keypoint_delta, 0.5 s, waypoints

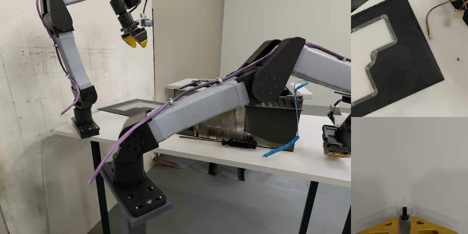R 459 276 531, 16 81 56, 95 4 -32, 4. L -162 -36 947, 39 88 27, 55 1 -83, 93. Camera 289, 0 30 95, 100 0 0

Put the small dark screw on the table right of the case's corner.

R500507500486500504506502497 L500500500
